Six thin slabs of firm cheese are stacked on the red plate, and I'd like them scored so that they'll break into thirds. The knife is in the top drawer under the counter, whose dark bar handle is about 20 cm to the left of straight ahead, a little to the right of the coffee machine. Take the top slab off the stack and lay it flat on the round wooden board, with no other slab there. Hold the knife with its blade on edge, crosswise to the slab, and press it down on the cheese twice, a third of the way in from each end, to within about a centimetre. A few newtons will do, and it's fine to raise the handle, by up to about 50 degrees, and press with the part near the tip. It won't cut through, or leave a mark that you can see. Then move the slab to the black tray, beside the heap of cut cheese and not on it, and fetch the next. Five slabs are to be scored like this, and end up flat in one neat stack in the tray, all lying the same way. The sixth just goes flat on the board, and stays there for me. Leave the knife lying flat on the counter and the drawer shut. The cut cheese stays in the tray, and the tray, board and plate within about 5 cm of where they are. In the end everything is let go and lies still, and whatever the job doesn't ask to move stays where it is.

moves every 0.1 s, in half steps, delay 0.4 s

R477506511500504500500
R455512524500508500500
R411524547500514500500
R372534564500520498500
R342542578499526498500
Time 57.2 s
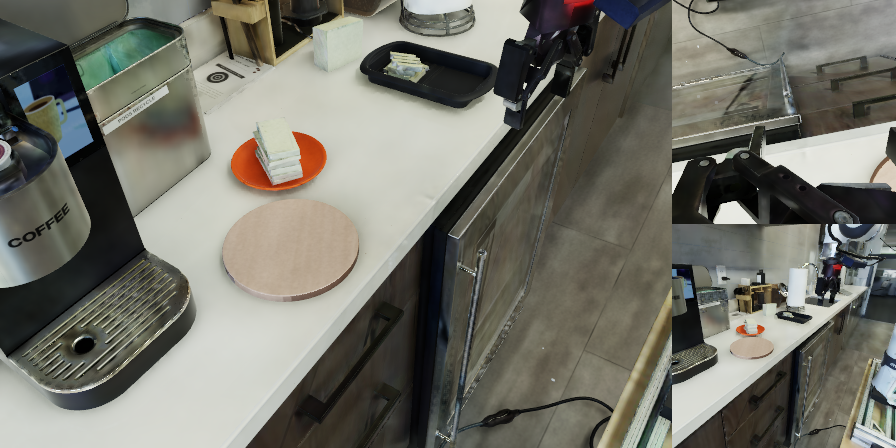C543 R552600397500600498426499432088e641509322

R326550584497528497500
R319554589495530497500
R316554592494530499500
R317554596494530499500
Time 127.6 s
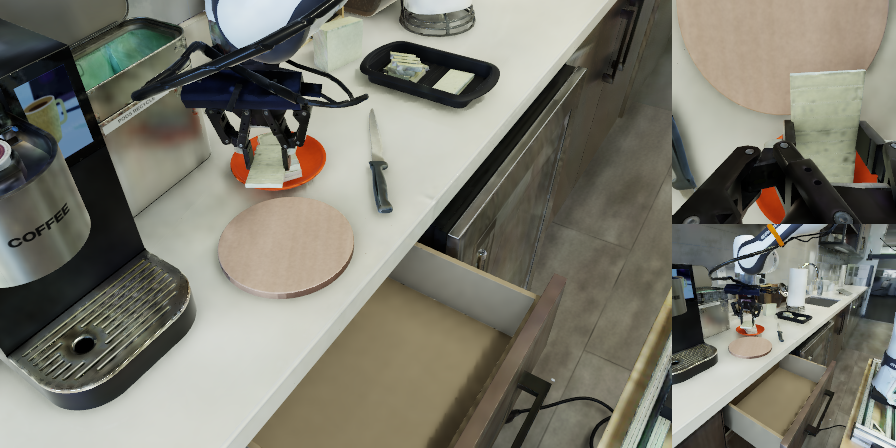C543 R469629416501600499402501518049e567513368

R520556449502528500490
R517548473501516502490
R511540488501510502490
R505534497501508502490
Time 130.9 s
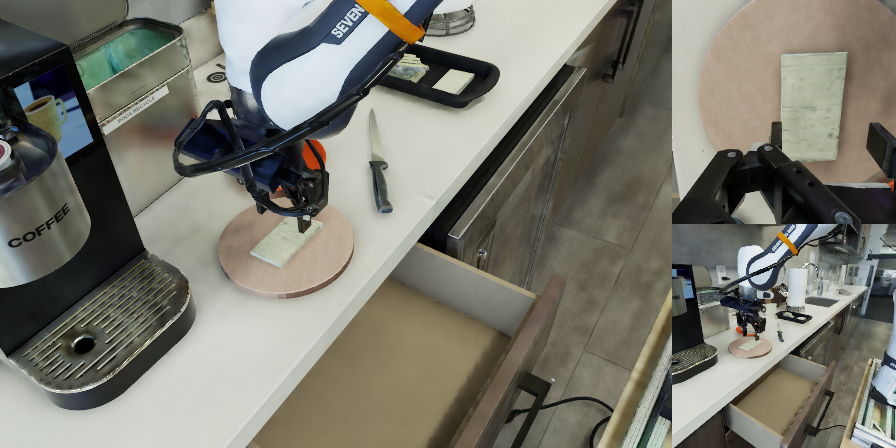C543 R475637401499600501417498555066e571509362

R622494591497434495500
R595494566497444497500
R575494549498454500500
R546494523498468500500
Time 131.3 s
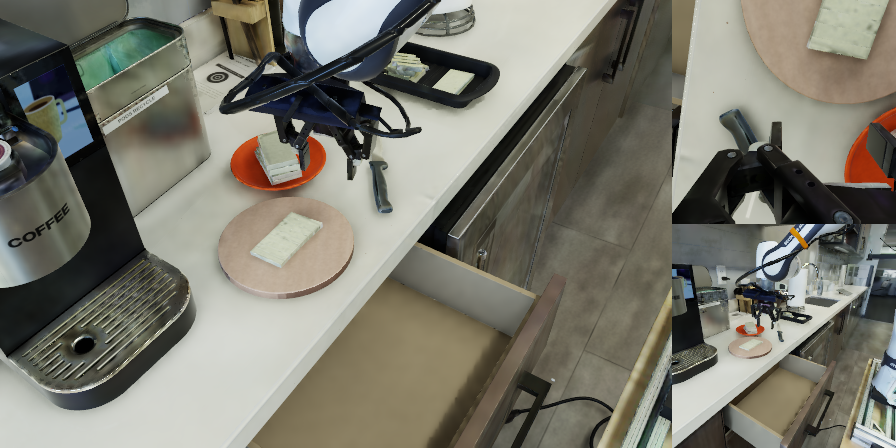C543 R492632419499600501405499532066e580505364

R525494506498480500500
R511494496498488500500
R508496494498490500500
R508496494498492500500
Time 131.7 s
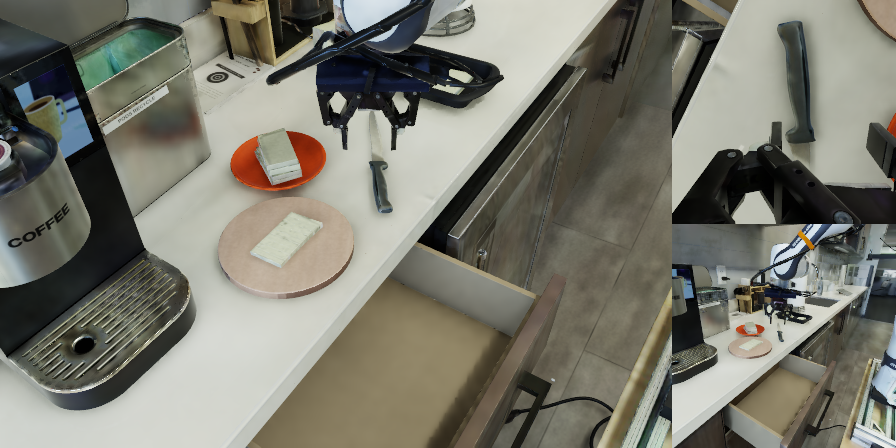C543 R506632431501600501400501508066e584504366

R508496494498492500500
R507496496
R507496496
R507496497
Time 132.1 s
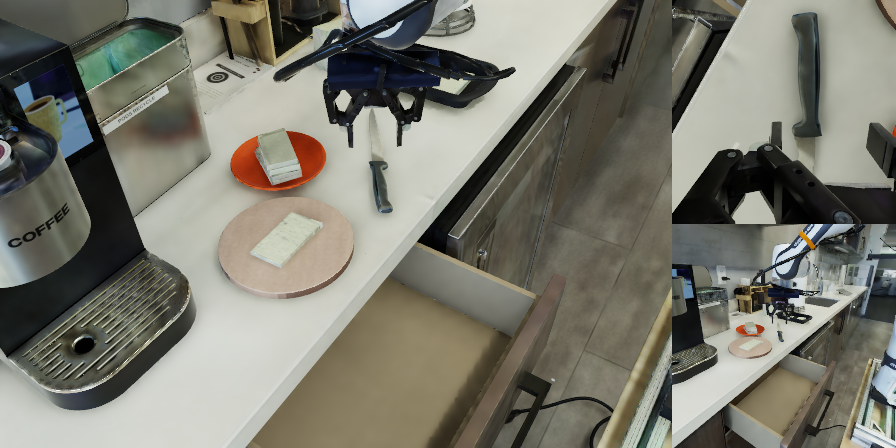C543 R507632432501600501400501503066e585504366

R504498499
hold
hold
hold
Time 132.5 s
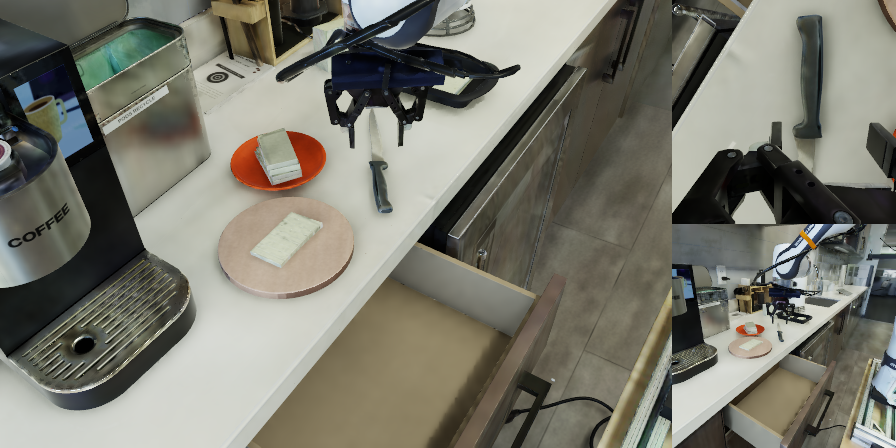C543 R507632431501600501400501500066e586504366

hold
hold
R500518502500504500500
R500534502
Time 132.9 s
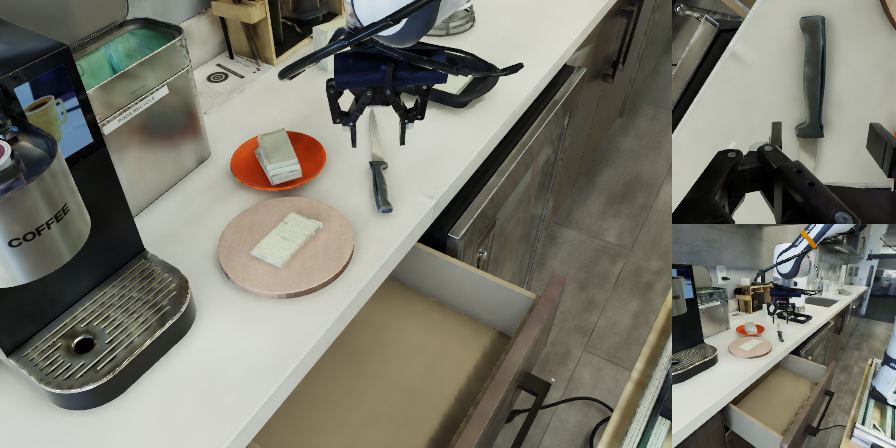C543 R508632431501600500400501500066e586503366

R501558502500508502500
R499576506500508502500
R493578511501508502500
R491572512503506503500
R487560511503504503500
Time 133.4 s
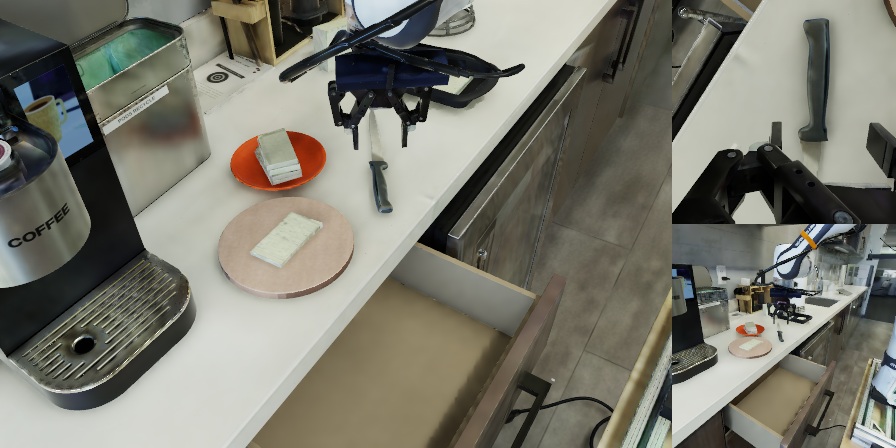C543 R509633430502600499400502500066e586504366

R487552511503502503500
R487536511503502503500
R487526511505502505500
R487516511505502505500
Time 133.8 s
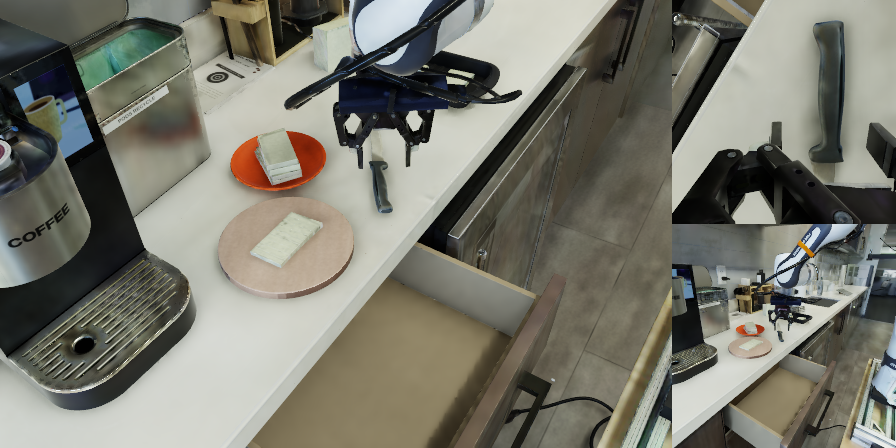C543 R510642430502600498400502503066e582506369

R487512511505502505500
R488512509
R488512509
R490512506
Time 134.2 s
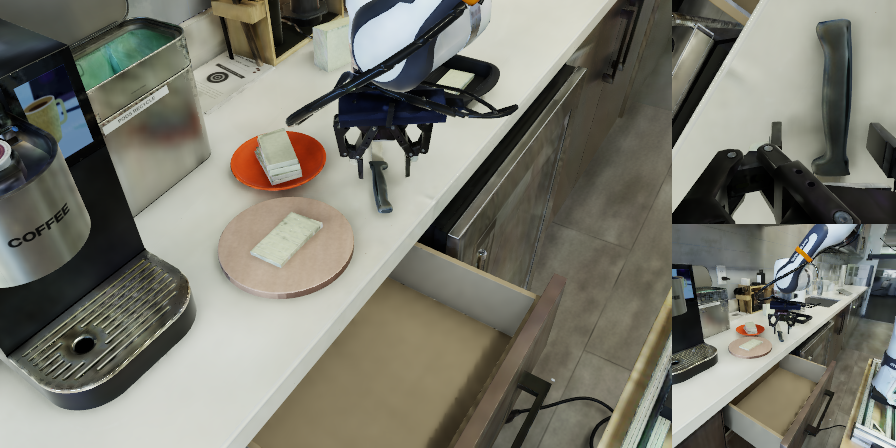C543 R510646430503600498400503503066e579507370

R495510503
R498506501
hold
hold
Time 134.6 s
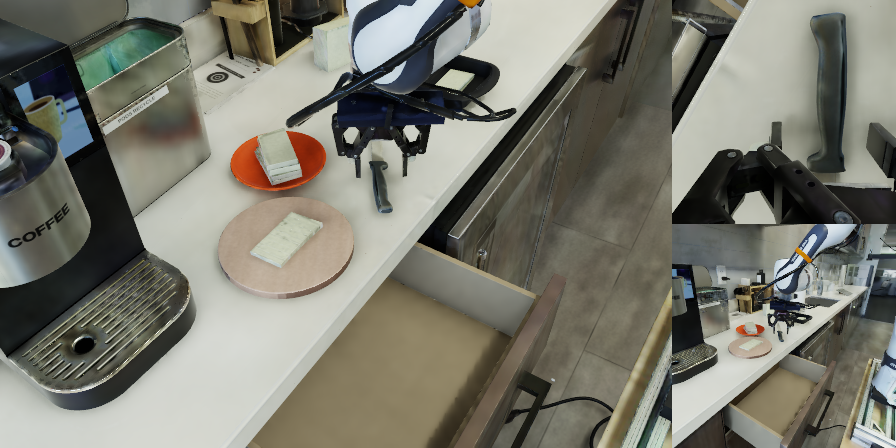C543 R509646431501600500400501504066e579507370

hold
hold
hold
hold
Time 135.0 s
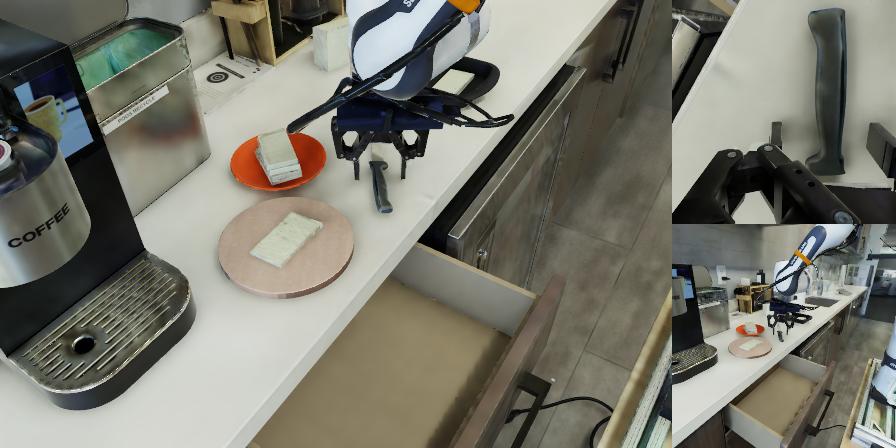C543 R509647431500600500400500504066e578508371

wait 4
R498496500500500500460
R498496500500500500460
R498496500500500500460
R499496498500500500460
R500498498498500500460
R500498498498500500465
R500500498498500500470
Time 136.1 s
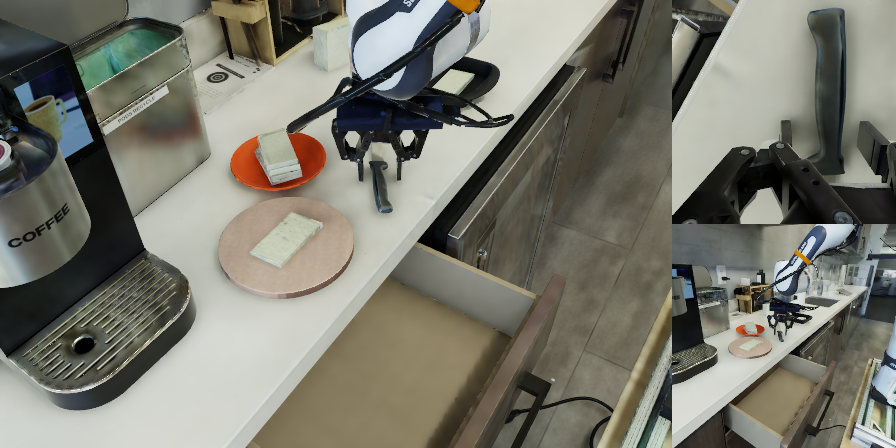C543 R509647432500600500400500504048e578508371

R502500499499500498470
R502474499499500498470
R502448499
R499398494498498501490
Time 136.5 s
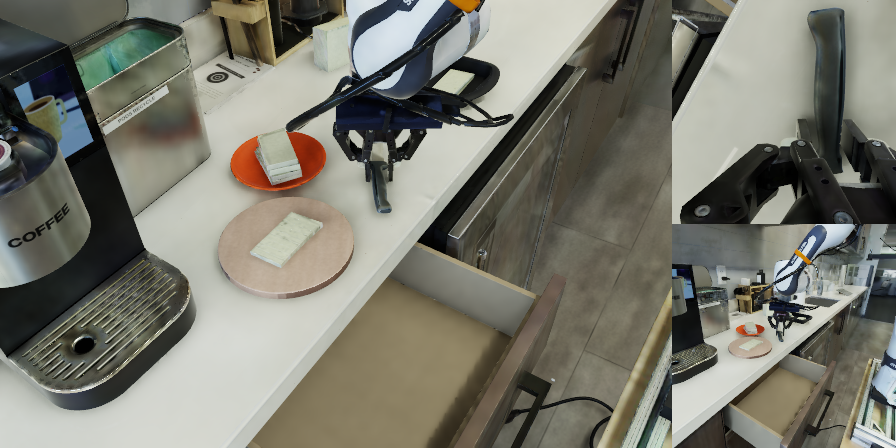C543 R508647431500600500400500504029e578508371

R501358488495498505490
R498338456483496519490
R497334425472492532490
R500350397458488548490
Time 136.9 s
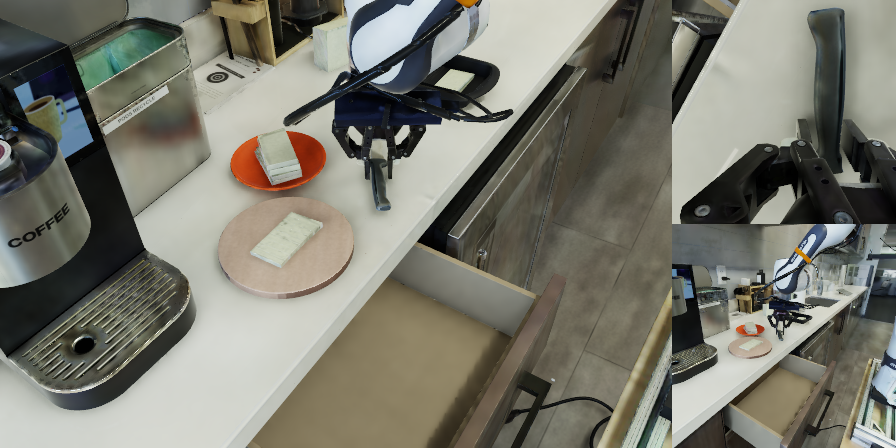C543 R508644431500600499400500504029e580507369

R505370384452484556490
R516390382448484562490
R520402388448484564490
R520416390450484564490
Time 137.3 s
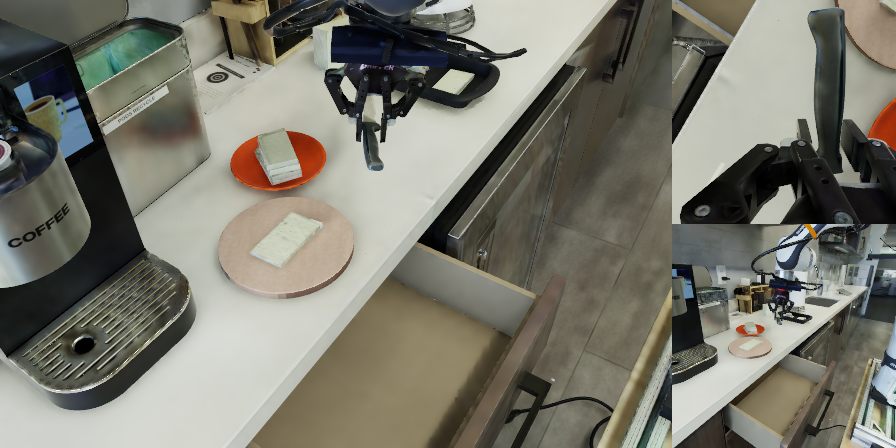C543 R504622425490599490401490505029e592501363

R518424391449484566490
R514442390449486566490
R512456390450486564490
R511476394450488562490
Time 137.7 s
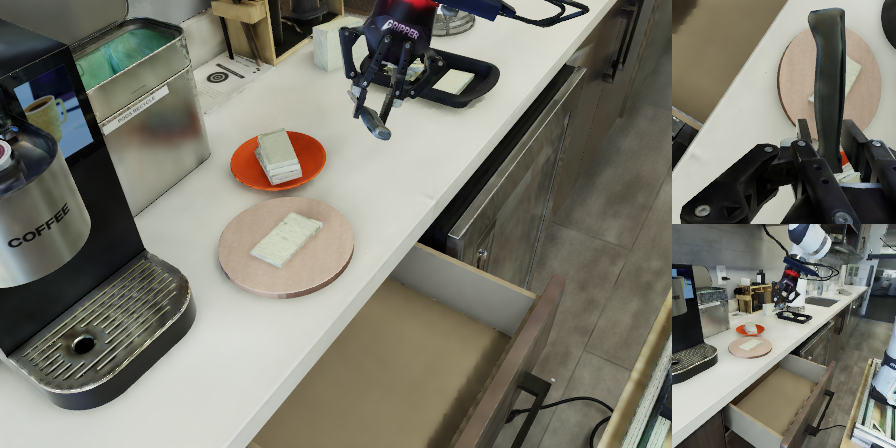C543 R504604408463585462408462506029e607498356

R508488395452490563490
R505504400453490561490
R504518406451492560490
R497548425457492551490
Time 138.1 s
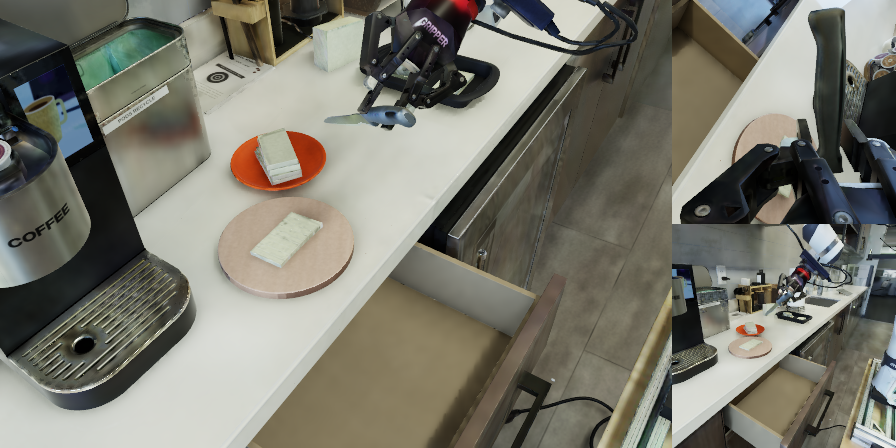C543 R505594391443555439424437514029e614498355

R491574444463494543490
R486594474477498527490
R482604496488500516490
R483598512497500505490
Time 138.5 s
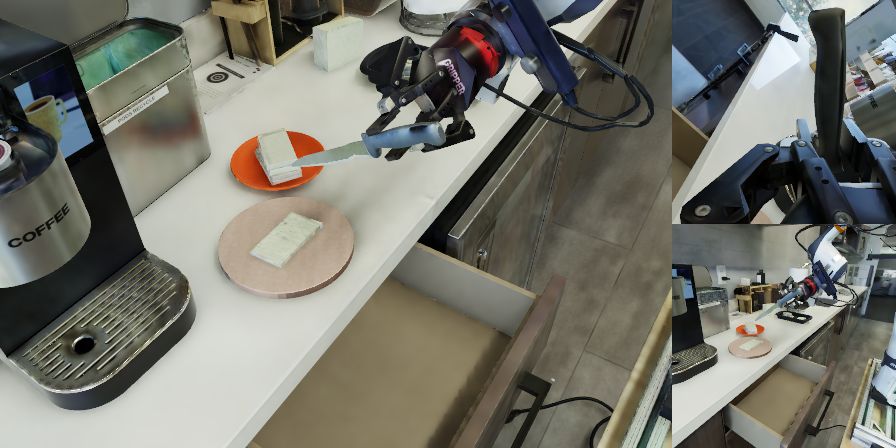C543 R506591373436516425446421530029e609499360

R483584521
R488558518
R490538514
R496522509
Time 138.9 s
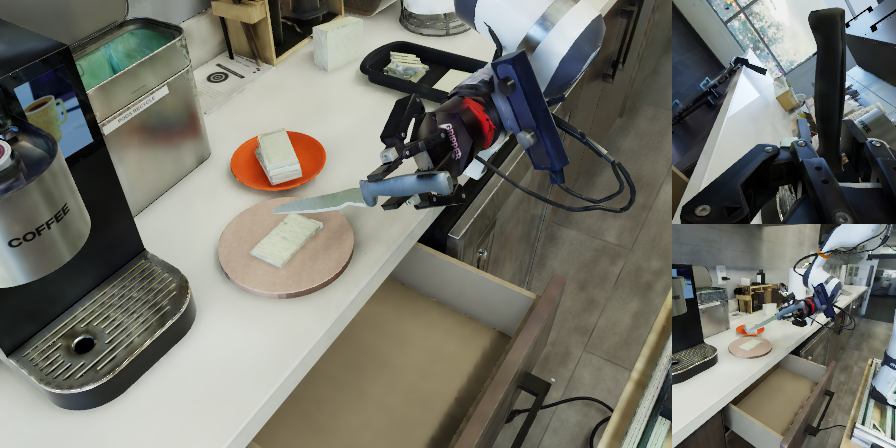C543 R505600366436496424458418540029e590503368

R498514508
R499512506
R501512506
R501512504
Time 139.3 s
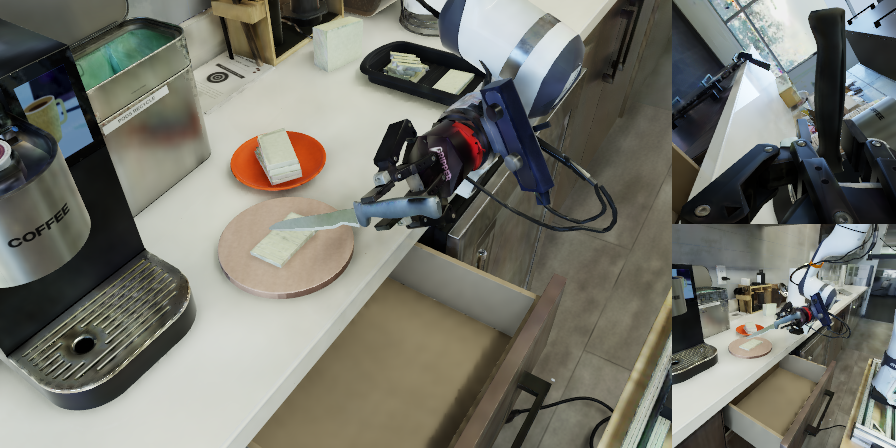C543 R503608368436496423458418540029e580507372

R501510504
R501506502
hold
hold
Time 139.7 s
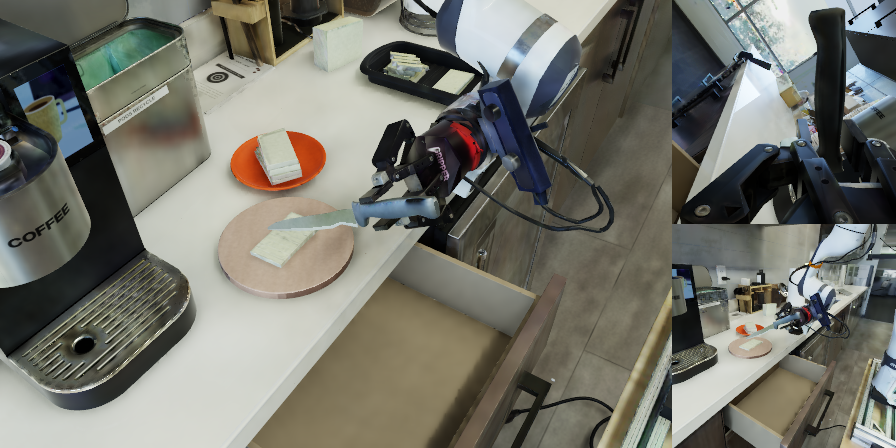C543 R503608368436496423458418539029e579508372

hold
R501496502
hold
hold
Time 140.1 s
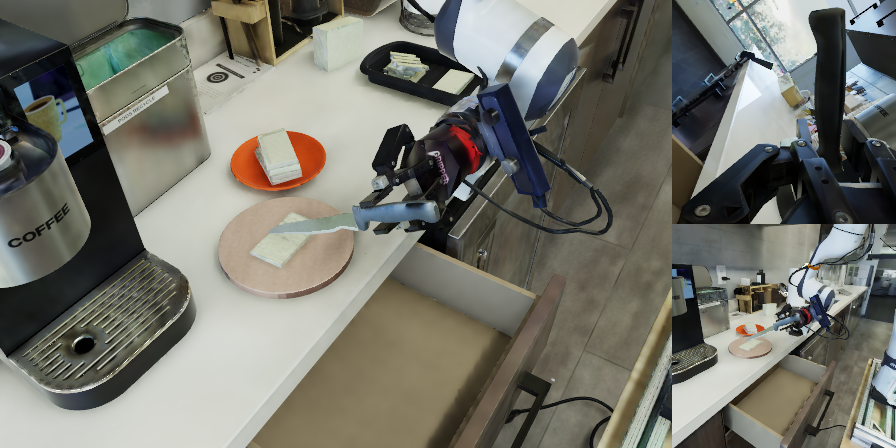C543 R503610369436496423458418539029e577509373

hold
R503504497
R505508495
R508514494
R510520492
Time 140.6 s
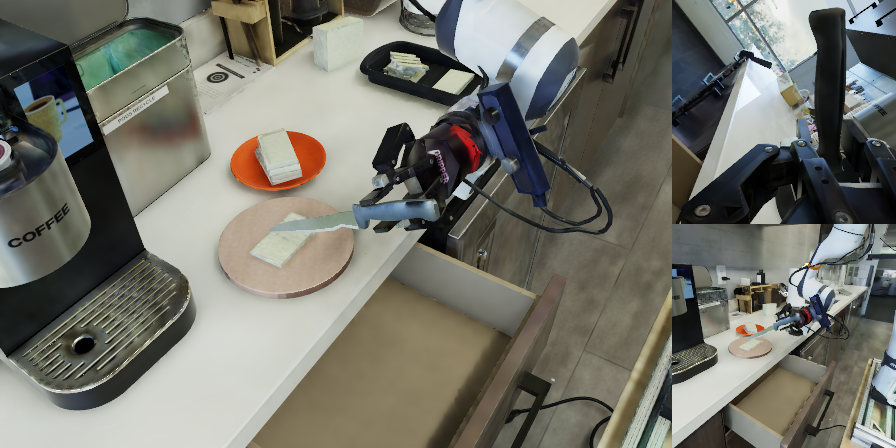C543 R503610369436496423458418539029e577509373

R512522493
R512524491
R513524489
R513524489
R513522489
R515522489
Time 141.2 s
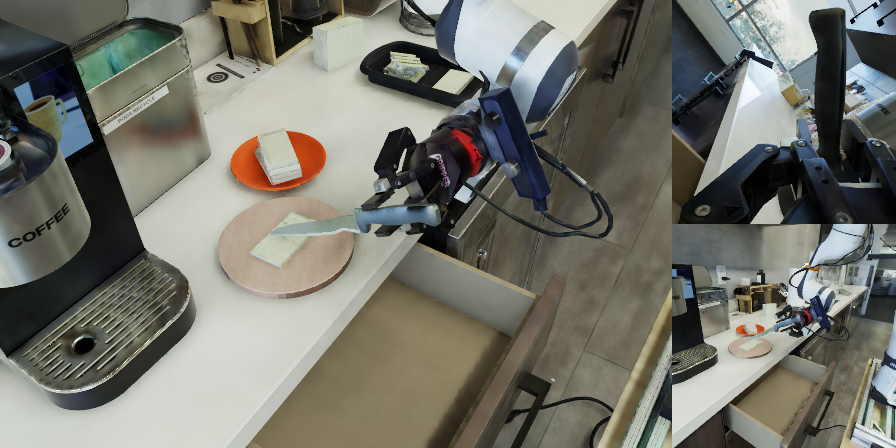C543 R504611369436496423458418539029e576509374

R512516493
R510512494
R508510494
R508510494
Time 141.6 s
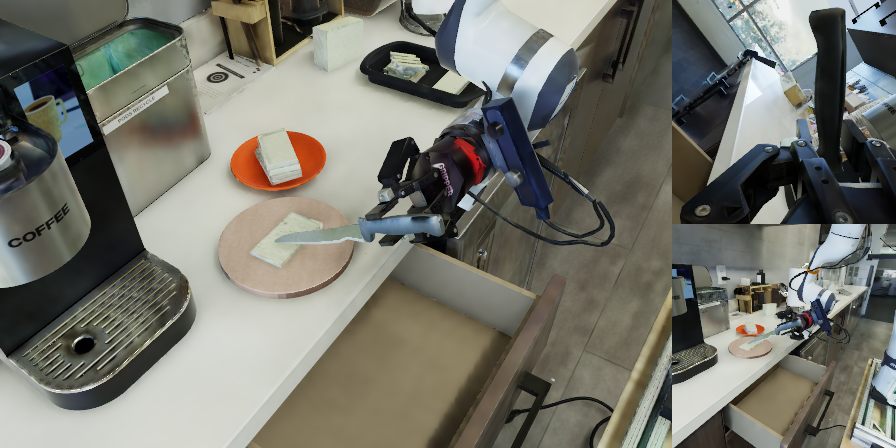C543 R505614368436496423458418539029e575511374

R508510494
R508510494
R508508494
R505508495
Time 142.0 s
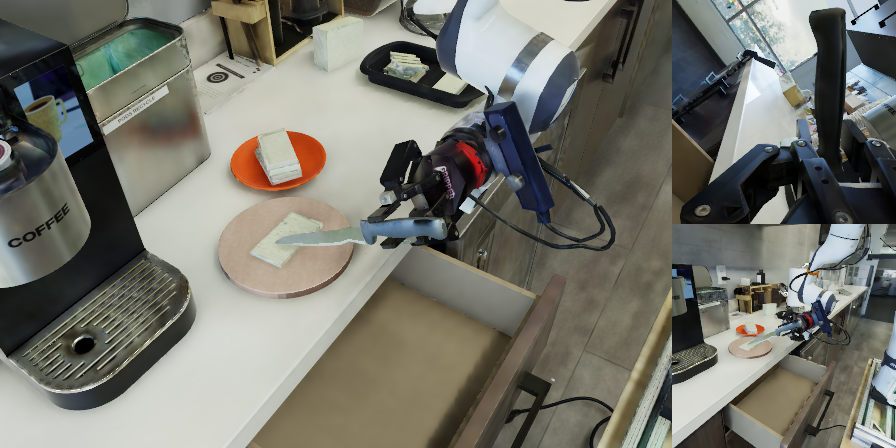C543 R505615368436495423459417539029e574511375

R505508495
R503508497
R503508497
R503506497
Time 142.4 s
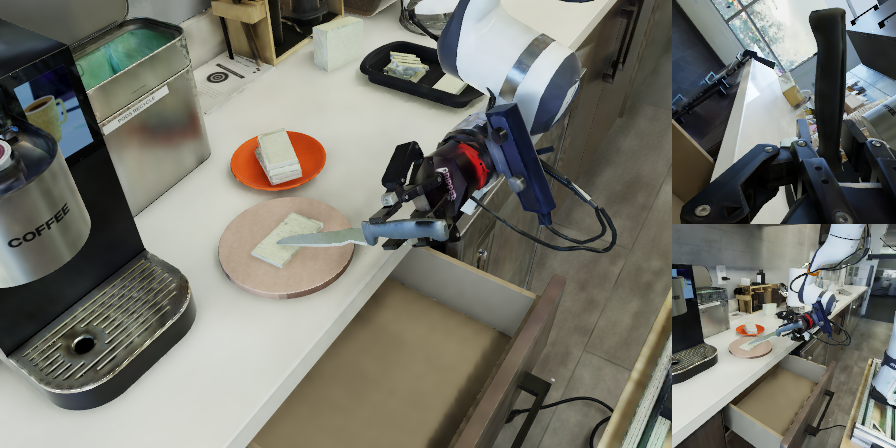C543 R505615367436495423460417539029e574511375

R500506498
R500506498
R500506498
R500506498
R500506498
R500504498
R500504498
R500504500
R500504500
R500504500
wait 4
R495484505
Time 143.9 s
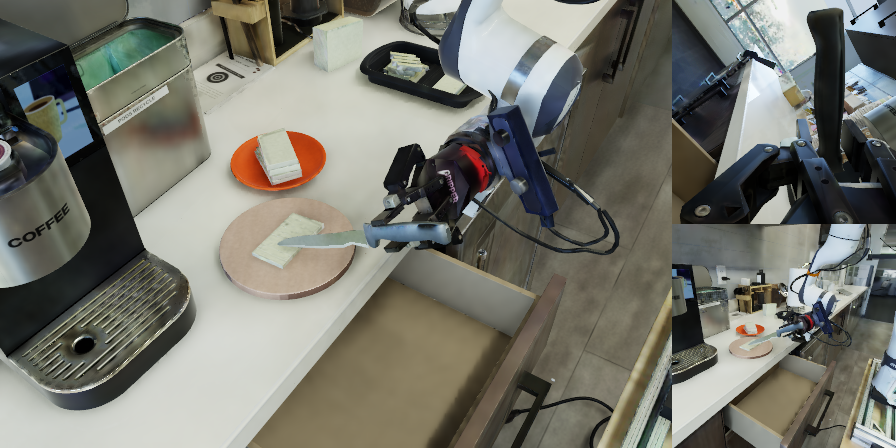C543 R506615367436495423459418540029e574511375

R488464509
R478436515
R471410520
R478408534505502503490
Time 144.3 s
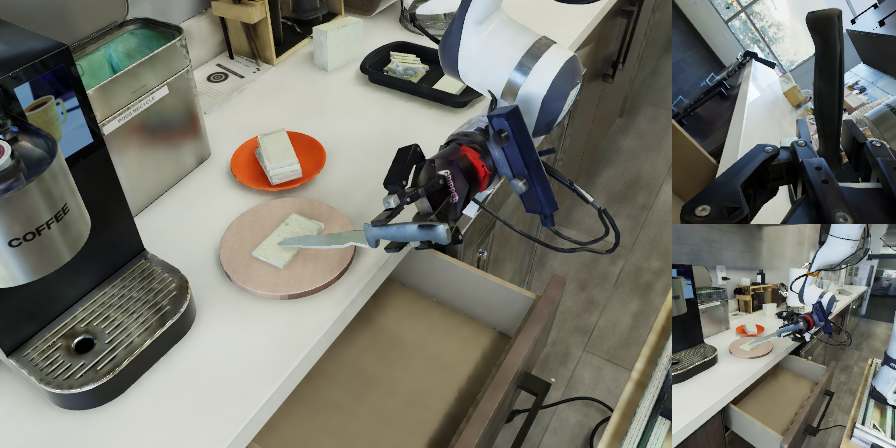C543 R506615367436495423459418540030e574511375

R487408544508502510490
R506430551507502514490
R522454555506504516490
R527478543505504515490
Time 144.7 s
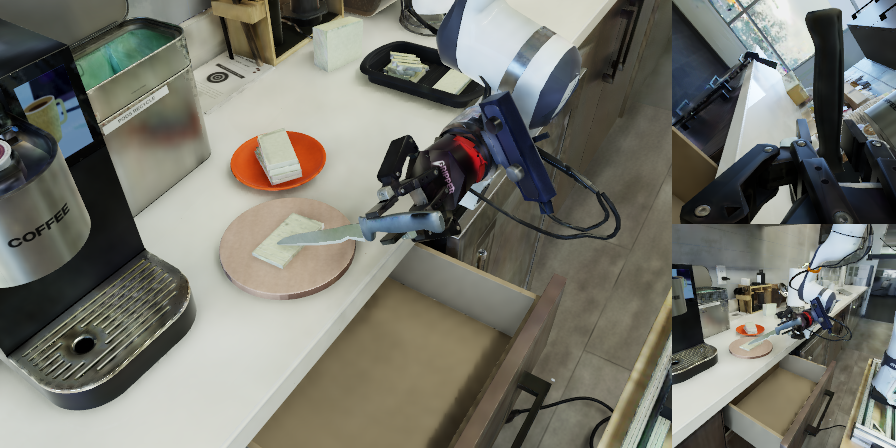C543 R504612368436497423454422542030e577509374

R527490527504502517490
R522496511504500517490
R518496502503500521490
R514488503503500521490
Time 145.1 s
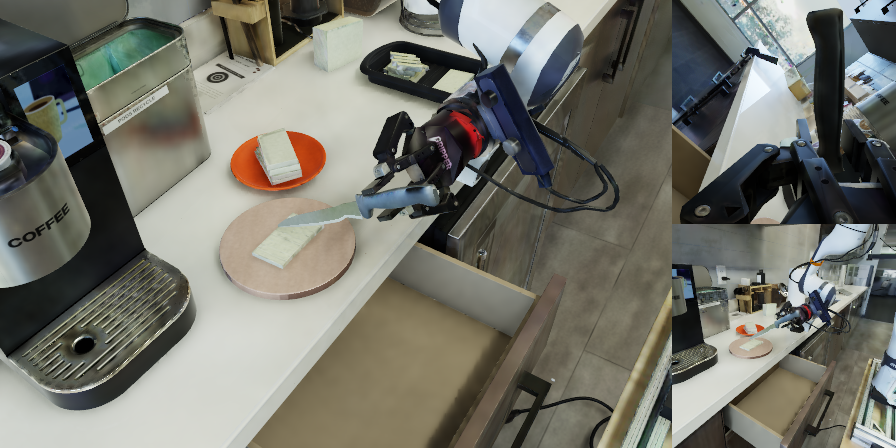C543 R505609373436500423452422541030e581507373

R512484503502500519490
R507480504502500517490
R507478506501500515490
R505476505501500515490
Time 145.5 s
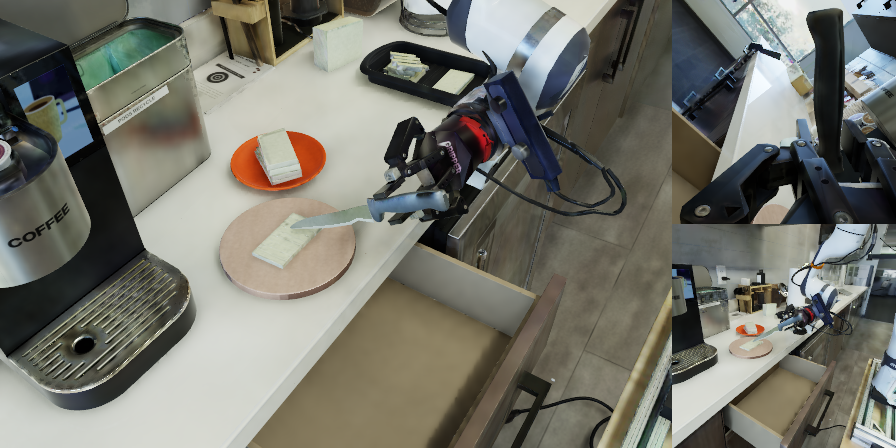C543 R507612374435500424452422540030e579509375

R505476505501500515490
R505476505501500513490
R503478505501500513490
R500478508504500511490
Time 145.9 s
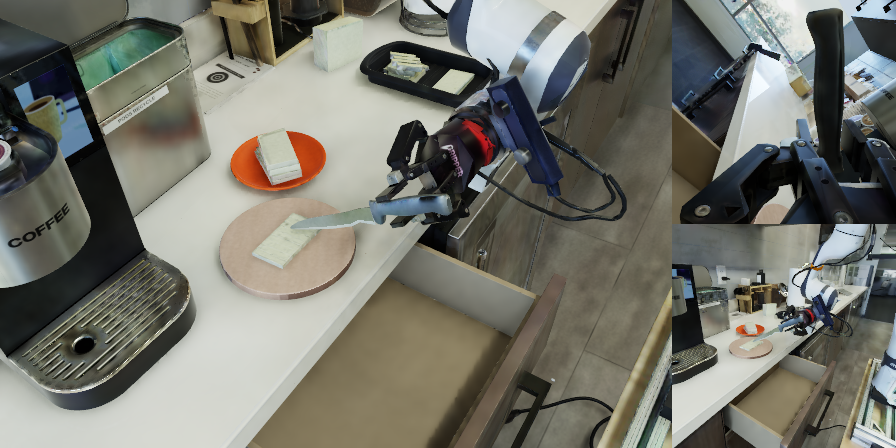C543 R508613374435500424453421540030e578509375

R498482508502500509490
R497488505
R497492503
R498496500
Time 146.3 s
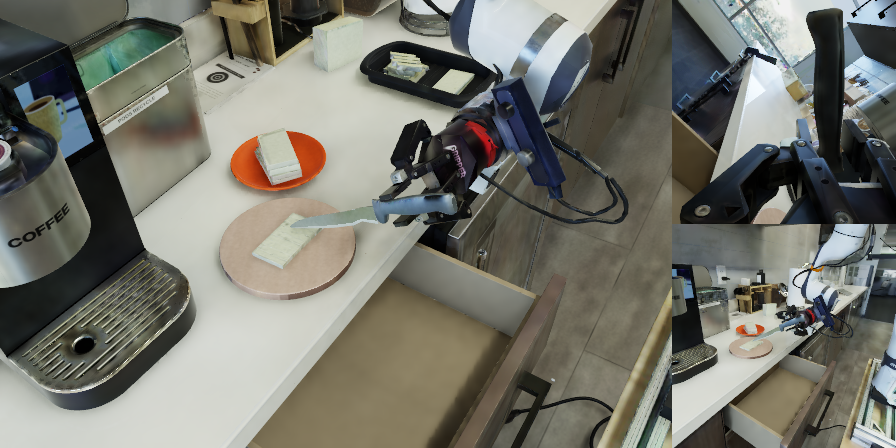C543 R509612374435497424456420540030e578510376

hold
hold
R503504497
R505508495
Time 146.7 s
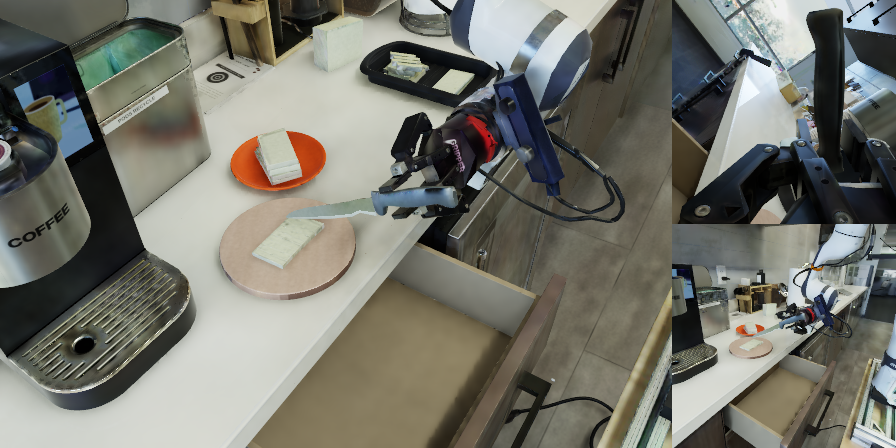C543 R509610375435496424458418540029e578510376

R506514493
R508518494
R508522492
R510526492
R511526490
R511524490
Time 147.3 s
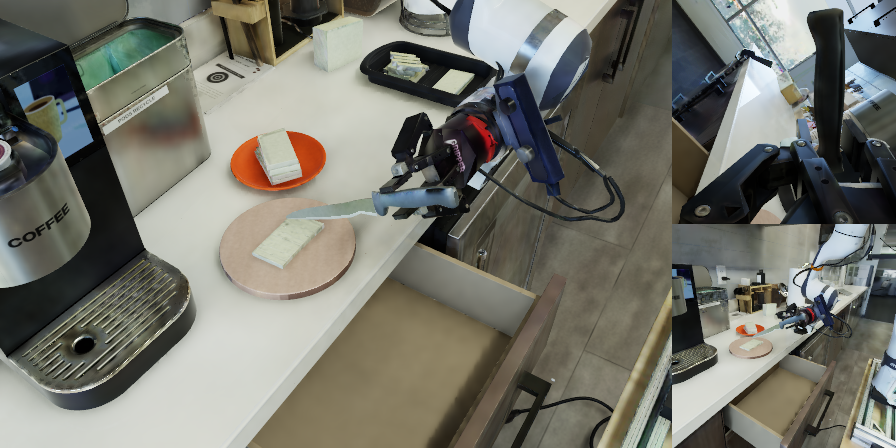C543 R509610375436496423458418539029e578510376

R511524490
R511522490
R508518492
R504514493
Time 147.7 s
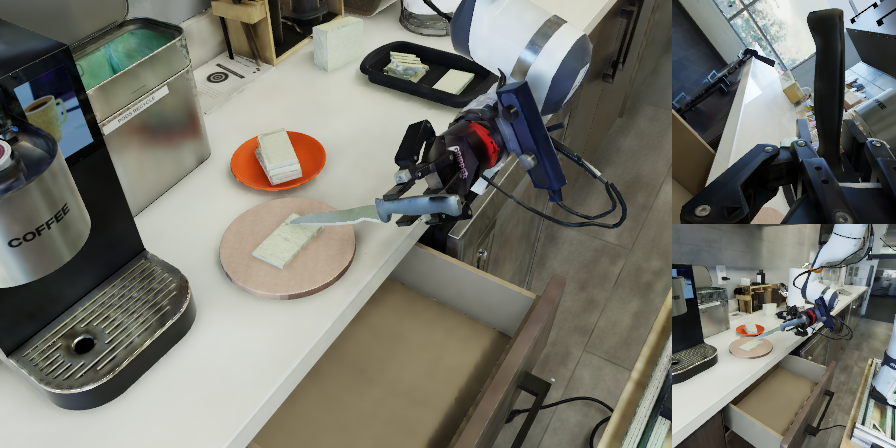C543 R510613374436496423458418539029e576511377

R503510495
R501510494
R501510494
R501510494
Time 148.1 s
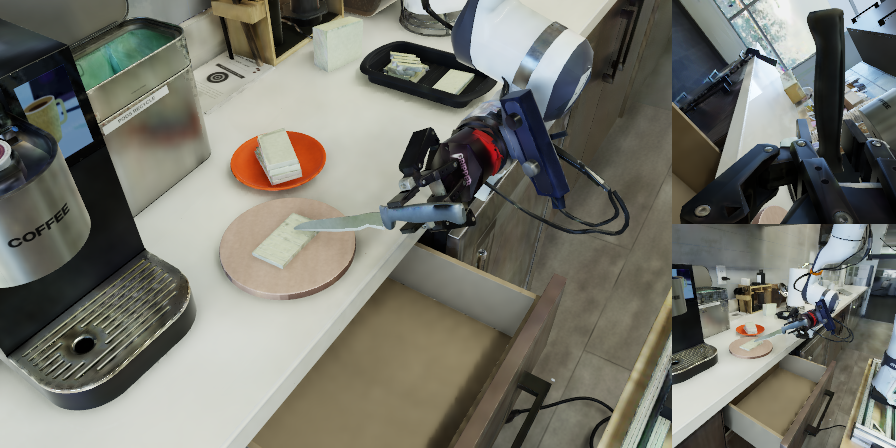C543 R511615374436496423459418539029e575512378

R501508494
R501508494
R501508494
R499508496
R499506496
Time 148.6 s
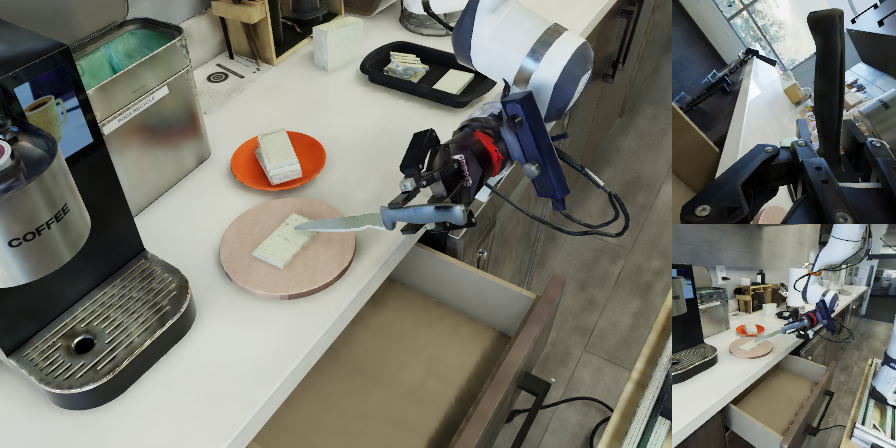C543 R511615374436496423459417539029e575512378

R499506496
R499506498
R499506498
R499506498
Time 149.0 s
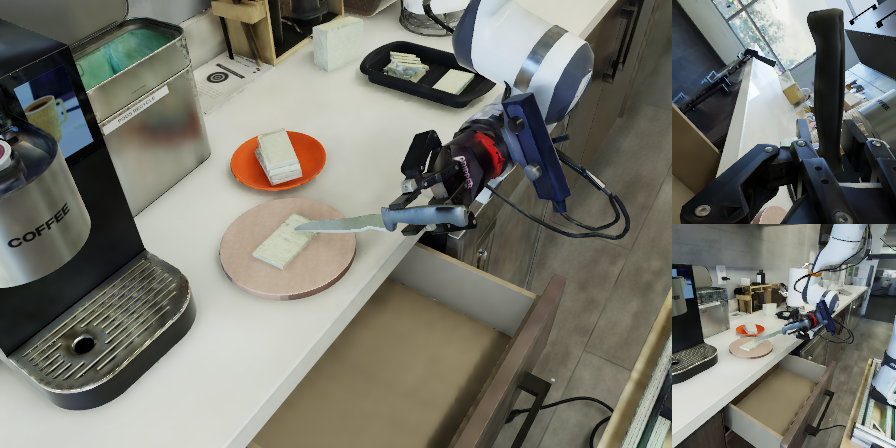C543 R511615373436495424460418539029e575512378

R498506500
R498506500
R498506500
R498506500
R498506500
R500506500
R500504502
R500504502
R500504502
R492482506
R485460511
R477428517
R472398522
R488366526513502497490
R507336530522504495490
R514350553537506482490
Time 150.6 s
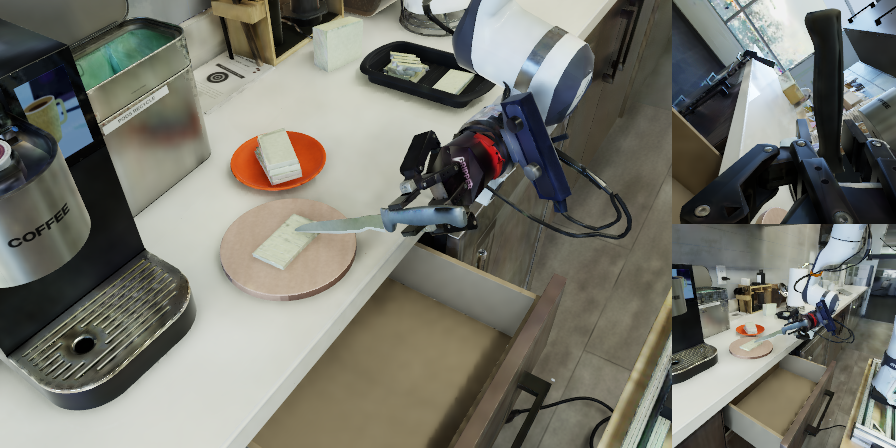C543 R511615373435495424458419541030e576511378

R519372568550508471490
R516406582558508462490
R510432587561508459490
R504458589562506455490
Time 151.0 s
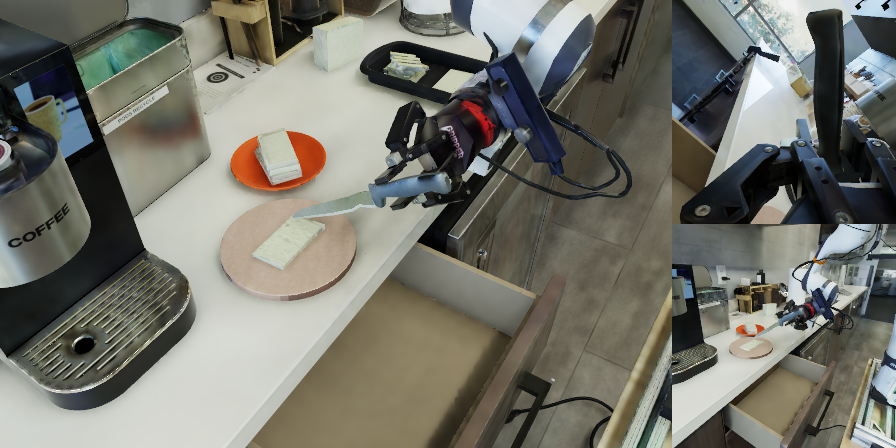C543 R508606377436504424449424539029e587505372

R498478594562504453490
R495500598563502451490
R492516601561502449490
R492534605561502449490
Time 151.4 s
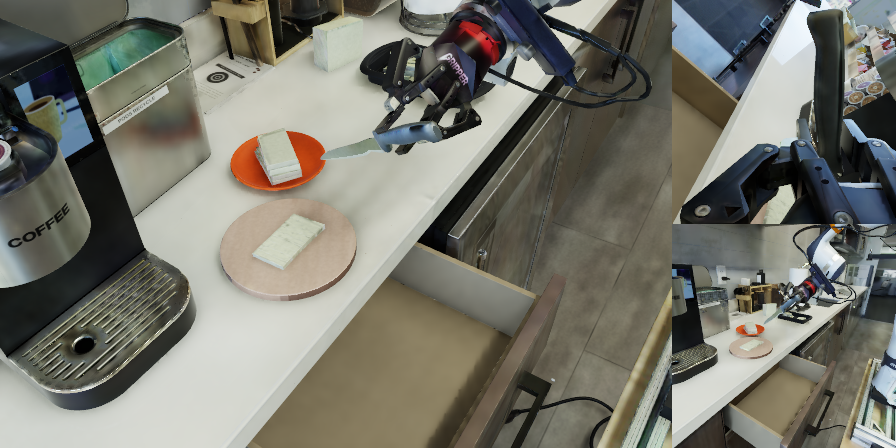C543 R509598389438539432431432524029e609499360

R491546607560500446490
R494560614560500446490
R495572618559500444490
R499586625557500444490
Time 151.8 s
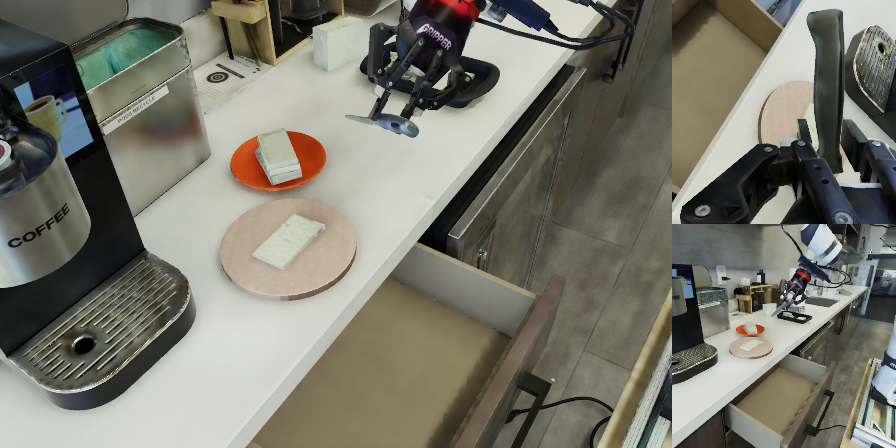C543 R508602401452573451414450510029e612498356

R502596630555500443490
R501596609541498456490
R500592588530496470490
R499578564518494484490
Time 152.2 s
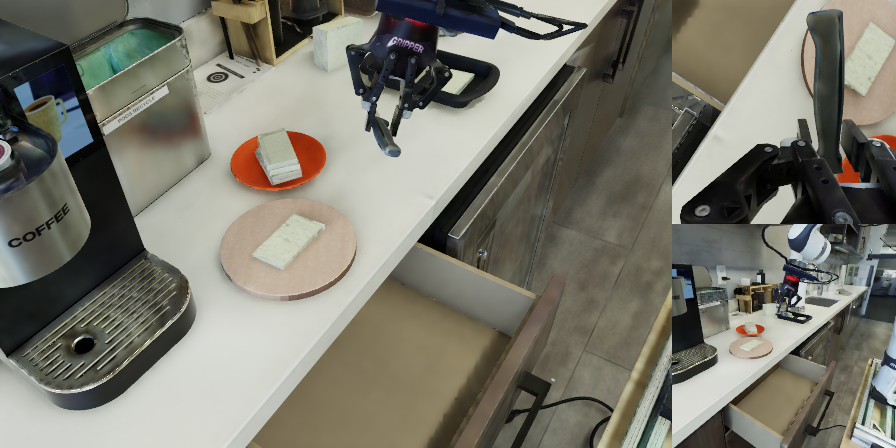C543 R508615415477594477403477503029e603499358

R501564549510494492490
R501540537507492497490
R500524533506492499490
R499508529504490499490
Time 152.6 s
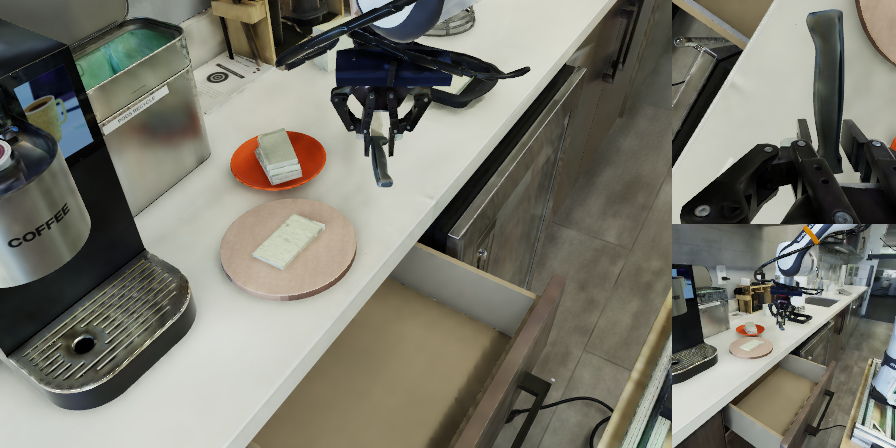C543 R508632426498600496400498504029e588503365

R500500527504490501490
R500496525504490501490
R498494526504490501490
R498496524504490501490
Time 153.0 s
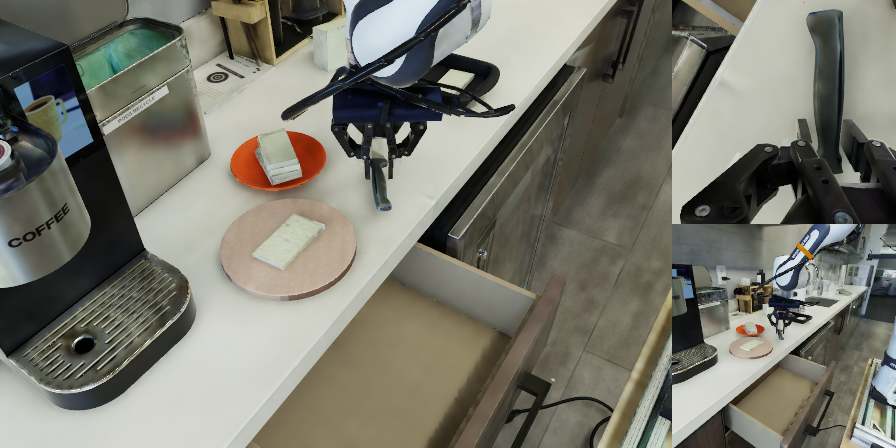C543 R508644428501600498400501505029e581506369

R499496522502490500490
R501494523502490500490
R501494523502490500490
R501494523502490500490
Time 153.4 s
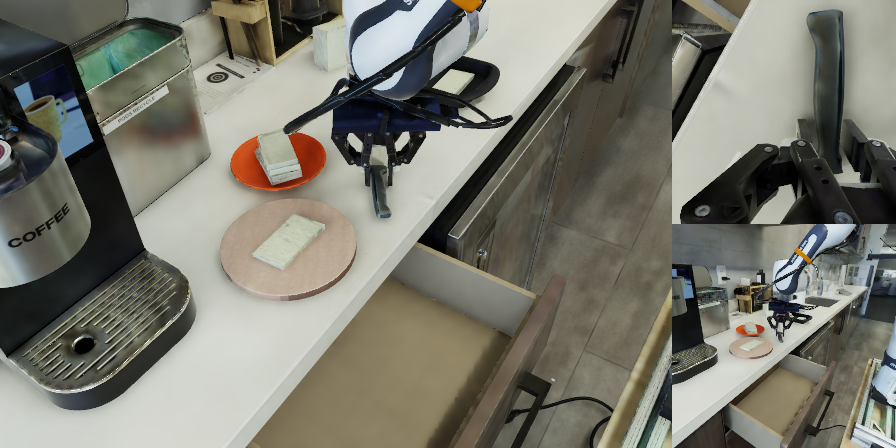C543 R508647428501600499400501505029e579507370

R501494523502490500490
R501494523502490500490
R501494521502490500490
R501494521502490500490
R502494517502492500490
R504494511502494500490
R503494505
R502494500
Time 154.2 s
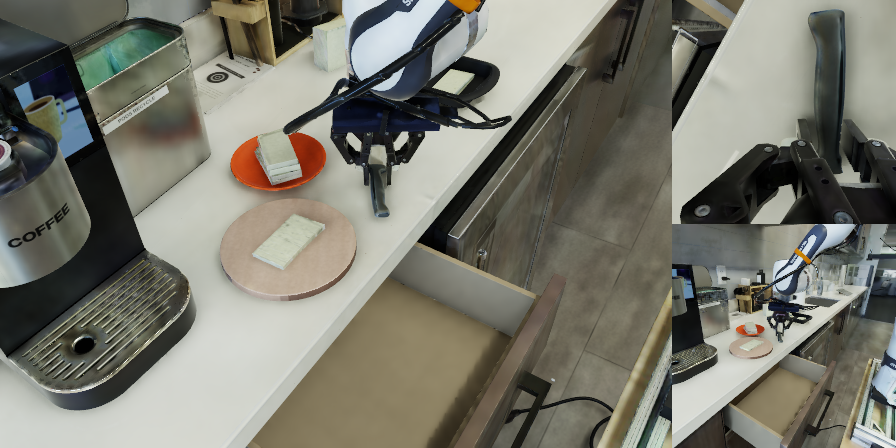C543 R508647429501600499400501504029e578507370

R500494498
R501494496
R501494496
R501494496
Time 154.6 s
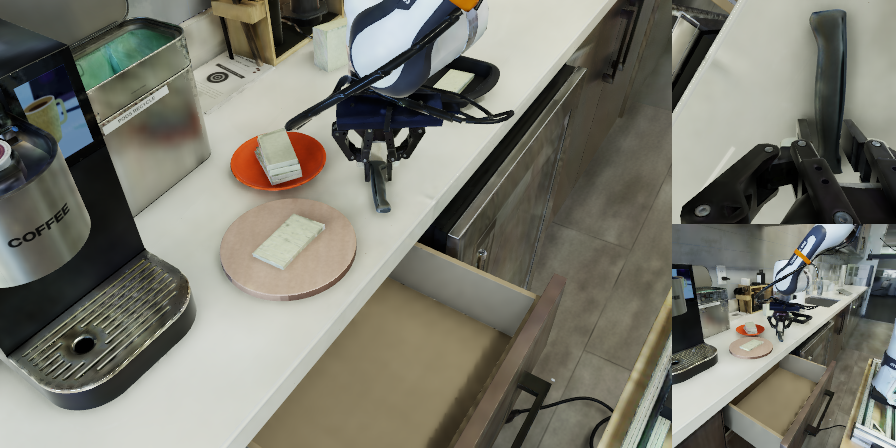C543 R508647432500600500400500501029e578508371

R501494496
R501494496
R501494496
R501494496
R501494496500500500537
R501494496500500500537
R503496497498500500537
R503498497499500498529
